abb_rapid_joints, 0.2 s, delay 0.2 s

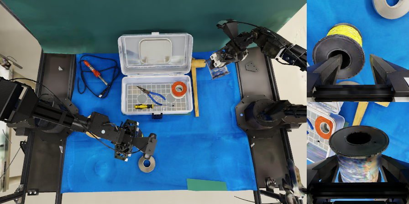R joints -53 -18 35 19 65 7, 189 -254 174, -5 32 -95, 37 -87 -31, 58. L joints -17 7 24 -1 54 0, -110 114 84, -3 -8 -100, -96 29 1, 40. Camera -164 13 890, 27 0 -96, -1 -100 -1
T_ROB_R: MoveAbsJ [-53.3,-18.5,35.3,18.7,65.3,7.0], vmax, fine, tool0;
T_ROB_R: g_MoveTo 58.0;
T_ROB_L: MoveAbsJ [-17.4,6.8,24.2,-0.7,54.0,-0.2], vmax, fine, tool0;
T_ROB_L: g_MoveTo 40.5;

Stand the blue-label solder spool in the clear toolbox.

T_ROB_R: MoveAbsJ [-46.0,-24.4,37.6,19.6,59.1,1.8], vmax, fine, tool0;
T_ROB_R: g_MoveTo 16.6;
T_ROB_L: MoveAbsJ [-17.3,0.7,17.3,-0.6,66.9,-0.3], vmax, fine, tool0;
T_ROB_L: g_MoveTo 41.9;
